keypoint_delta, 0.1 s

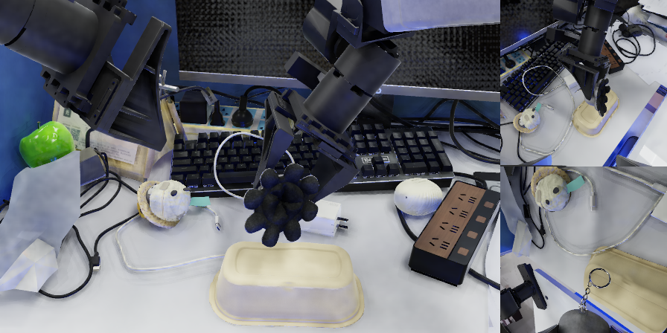R 36 402 585, -58 80 -12, 81 59 2, 57. L -108 275 513, 63 63 46, 59 0 -81, 74. Camera 541, 0 53 85, 100 0 0

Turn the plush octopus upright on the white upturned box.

R515487491479465522447472563 L500500500500500500500500500
